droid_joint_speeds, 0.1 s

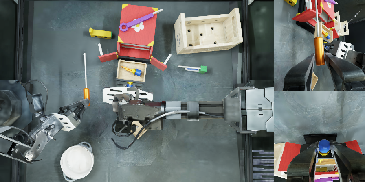R joints 0 29 -15 -20 78 -77, 69 15 120, 34 -4 -94, 13 99 0, 17. L joints -32 -14 50 -108 -69 -6, 19 150 193, 67 -59 -46, 4 -58 81, 17. Camera 3 4 952, 7 -2 -100, 0 -100 2

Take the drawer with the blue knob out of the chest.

[0.17, -0.34, 0.86, -0.01, -0.53, 0.00, 1.00, 0.00, 0.00, 0.00, 0.00, 0.00, 0.00, 1.00]
